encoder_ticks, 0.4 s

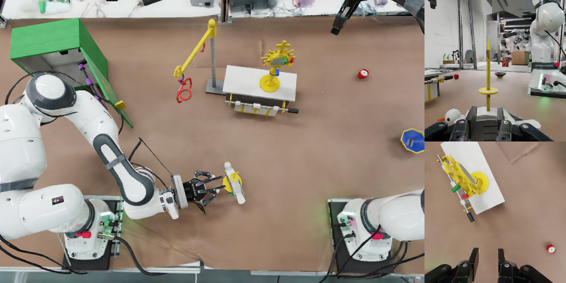R joints 15 2 5 -91 0 91 -35, 527 -337 434, -6 0 -100, 82 -57 -5, 26. L joints 18 77 -51 -155 -140 110 -118, 118 16 104, 28 -96 -2, -96 -28 0, 28. Camera -38 26 1051, 32 2 -95, 0 -100 -2
2215,2070,2105,1015,2048,3079,1655,26,2249,2928,1468,286,451,3300,703,28

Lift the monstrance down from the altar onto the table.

2249,2124,2138,1082,2023,3082,1562,26,2249,2928,1468,286,451,3300,703,28
